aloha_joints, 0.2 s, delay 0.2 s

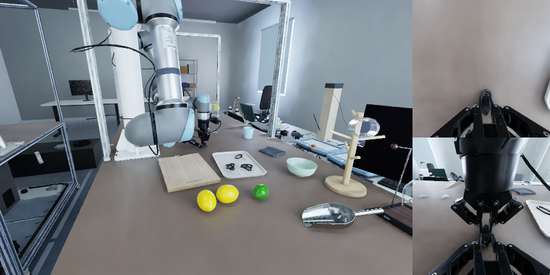R joints 4 -61 83 -50 39 68, 385 -68 17, 81 15 -57, 18 -98 0, 29. L joints -24 -149 -67 -98 -106 -84, 414 -62 23, 0 0 -100, 19 -98 0, 21. Camera 49 -1247 464, 29 91 -31, 95 -31 0
[-0.427, -2.606, -1.165, -1.708, -1.859, -1.469, 0.24, 0.070, -1.069, 1.455, -0.878, 0.678, 1.190, 0.33]

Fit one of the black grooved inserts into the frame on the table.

[-0.426, -2.608, -1.162, -1.710, -1.858, -1.470, 0.41, 0.068, -1.070, 1.455, -0.882, 0.680, 1.190, 0.00]
